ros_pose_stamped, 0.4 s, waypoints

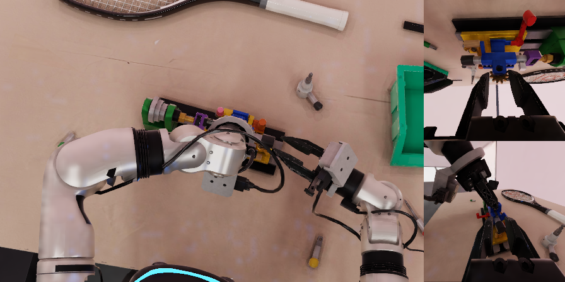R 328 -84 115, 33 94 -8, 94 -33 2, 20. L 342 0 107, 47 -3 -88, 7 100 0, 32. Camera 81 -19 936, 27 6 -96, 22 -98 0
right_pose: {position: {x: 0.3281, y: -0.0836, z: 0.1154}, orientation: {x: -0.593, y: -0.431, z: -0.559, w: 0.387}}
right_gripper: {position: 0.0196}
left_pose: {position: {x: 0.3416, y: 0.0000, z: 0.1071}, orientation: {x: 0.032, y: 0.969, z: -0.009, w: 0.244}}
left_gripper: {position: 0.0318}

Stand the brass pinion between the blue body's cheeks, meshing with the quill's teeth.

right_pose: {position: {x: 0.3282, y: -0.0837, z: 0.1154}, orientation: {x: -0.593, y: -0.431, z: -0.560, w: 0.387}}
right_gripper: {position: 0.0202}
left_pose: {position: {x: 0.3414, y: 0.0001, z: 0.0986}, orientation: {x: 0.033, y: 0.969, z: -0.009, w: 0.246}}
left_gripper: {position: 0.0000}
